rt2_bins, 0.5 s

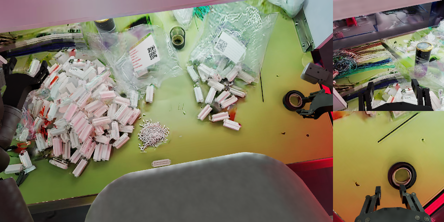R 291 -413 68, 22 27 -94, 77 -64 -1, 36. L 475 338 219, 94 -24 -24, -26 -97 -5, 72. Camera 117 33 889, 26 -4 -97, -15 -99 0

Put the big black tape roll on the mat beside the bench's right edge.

0 132 131 115 127 128 128 125 128 128 128 128 128 128 0
